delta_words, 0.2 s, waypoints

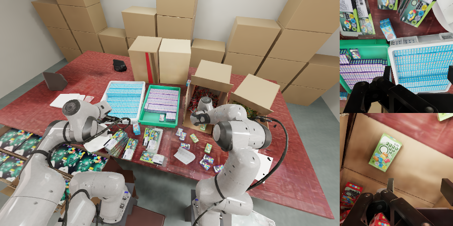R 286 957 711, 7 97 21, -99 8 -7, 75. L -363 684 499, 2 88 47, -99 -3 11, 88. Camera 1078, 2 77 64, 100 -2 0

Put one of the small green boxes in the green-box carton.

R left 4 down 1 near 40 tipnear 2 ccw 5 close 1 L open 1
